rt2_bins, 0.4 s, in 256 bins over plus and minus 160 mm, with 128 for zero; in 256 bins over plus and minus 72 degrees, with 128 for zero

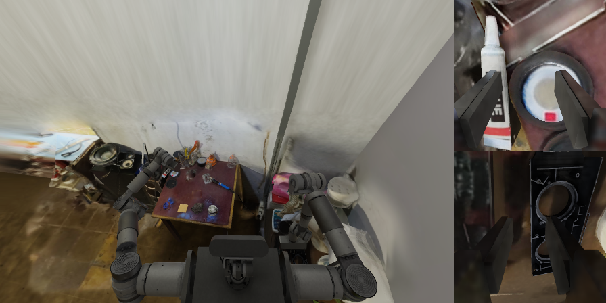R 225 -358 131, -16 -17 -97, -3 -98 18, 21. L 678 437 389, 31 2 -95, -44 -88 -16, 36. Camera -98 15 1470, 65 3 -76, 2 -100 -2

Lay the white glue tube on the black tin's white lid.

0 128 128 128 128 128 128 185 142 151 124 128 130 128 141
